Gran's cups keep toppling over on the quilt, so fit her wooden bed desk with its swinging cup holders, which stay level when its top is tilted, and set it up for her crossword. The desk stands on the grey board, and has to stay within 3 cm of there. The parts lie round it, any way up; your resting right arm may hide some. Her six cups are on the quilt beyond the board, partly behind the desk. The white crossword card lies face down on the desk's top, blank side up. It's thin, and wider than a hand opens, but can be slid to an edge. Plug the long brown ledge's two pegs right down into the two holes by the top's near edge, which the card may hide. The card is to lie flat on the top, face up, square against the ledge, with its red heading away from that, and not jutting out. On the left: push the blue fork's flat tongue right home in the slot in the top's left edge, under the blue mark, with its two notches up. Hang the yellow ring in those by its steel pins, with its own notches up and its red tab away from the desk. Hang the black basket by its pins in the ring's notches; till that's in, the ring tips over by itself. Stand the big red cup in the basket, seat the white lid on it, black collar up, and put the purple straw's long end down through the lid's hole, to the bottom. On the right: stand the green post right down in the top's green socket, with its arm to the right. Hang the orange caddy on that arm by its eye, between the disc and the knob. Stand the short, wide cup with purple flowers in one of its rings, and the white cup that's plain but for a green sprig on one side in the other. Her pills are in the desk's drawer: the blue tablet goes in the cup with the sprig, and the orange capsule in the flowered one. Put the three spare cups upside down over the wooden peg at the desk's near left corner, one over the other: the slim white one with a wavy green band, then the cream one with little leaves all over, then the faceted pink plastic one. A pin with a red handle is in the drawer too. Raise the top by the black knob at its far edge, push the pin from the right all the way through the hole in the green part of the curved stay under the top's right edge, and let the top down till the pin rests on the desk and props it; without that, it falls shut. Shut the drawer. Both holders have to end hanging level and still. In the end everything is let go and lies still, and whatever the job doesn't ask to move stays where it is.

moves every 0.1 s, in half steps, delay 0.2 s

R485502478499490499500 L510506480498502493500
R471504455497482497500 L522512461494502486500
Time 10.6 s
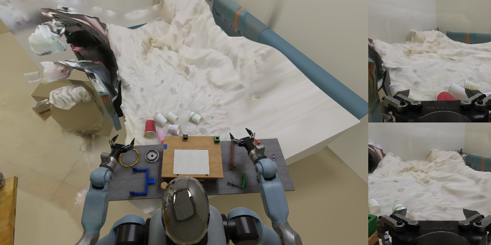C556 R579764416470525592595501531104e616774260 L415765410522526594597502477104e390775252

R457504432496472496500e548428446 L535520437490504478500e505480437
R443504417496464496500e555412445 L541518424490504472500e503468422
R436506410494460492460 L542526411484506470460
R430502408494458492460 L547522405484506464460
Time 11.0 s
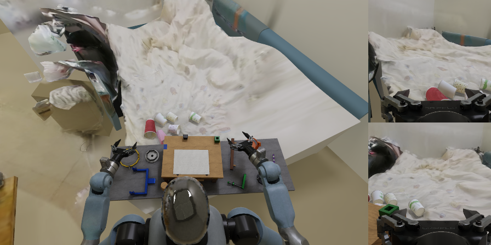C556 R570765403453528584587500549104e621766254 L421768399528527592596486475104e392773243

R427490411497456492469 L547518405484506458460e532470410
R424488414495454490488e540428498 L547516405482506454460e523452411
R420484418495448490500e551418527 L544516405477508450466
R416484420495442488500 L545512408473510443478
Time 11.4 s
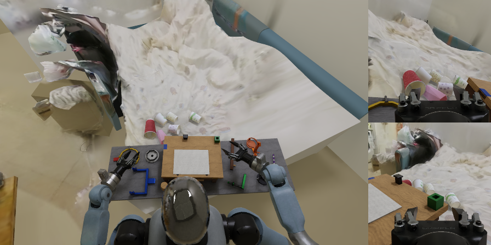C556 R552763382428535560564498577064e630751253 L433772378544527586583450474044e399768225

R431492436494440486500 L541504424473510441492e508454449
R439498451495438485500 L538502440475508440500e482436460
R467516473494446486500 L537510455473510441500
R488530487492456488500 L541510467471510439500
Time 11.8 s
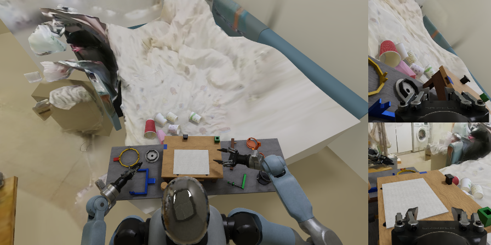C556 R538761370414543527529497596064e638732265 L441771365559520578555419479030e401761217

R506536500494470489500 L543508482473510443500e448456516
R511534502495478490500 L548512492474510448500e441458530
R510524501496488496500 L541516499479508457500
R506512503 L534516504483506466500
